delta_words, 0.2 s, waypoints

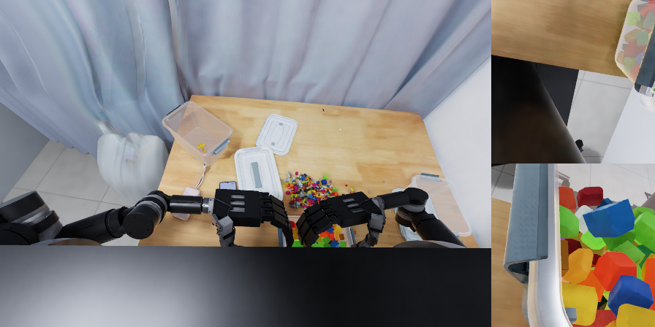R 321 767 122, -39 -5 -92, -72 64 27, 106, tips -35 85 167, 35 199 218, 32 226 194, 34 244 162. L 20 675 109, 49 5 -87, -67 -61 -41, 107, tips -30 -94 161, 31 -207 205, 24 -232 180, 23 -249 148. Base. Camera 914, 0 86 50, 100 0 0

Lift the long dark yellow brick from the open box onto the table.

R right 2 away 2 ccw 1t501500501i500500500m501500500r499500500 L away 1 tipaway 1 close 1t500500500i501500500m500500500 B500500500
